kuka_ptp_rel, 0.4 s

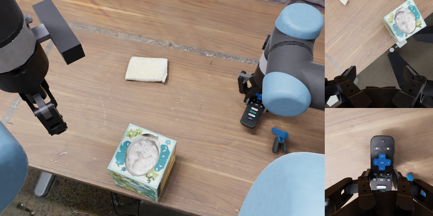R joints -182 -64 103 -128 -90 12, 593 -131 60, -1 0 -100, -23 -97 0, 38. L joints -205 -116 115 -90 -89 17, 338 244 311, 2 0 -100, -66 -75 -2, 85. Camera 150 -2 759, 46 13 -88, 26 -97 0

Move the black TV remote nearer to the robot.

R: PTP_REL {A1 2.77, A2 -8.43, A3 12.93, A4 -4.98, A5 -0.02, A6 -2.12}
R: GRIP(0.2)
